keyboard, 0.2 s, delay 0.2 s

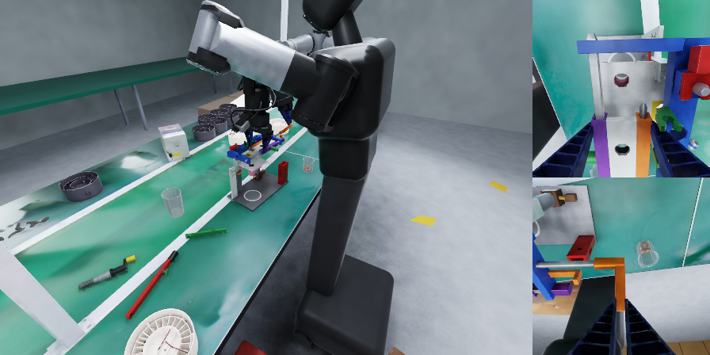R 102 387 1002, 23 95 -19, 61 0 79, 12. L -35 425 826, -5 100 -7, -79 0 62, 64. Camera 644, 0 56 83, 100 0 0

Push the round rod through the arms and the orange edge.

R> a2 s2 x12 L> x41
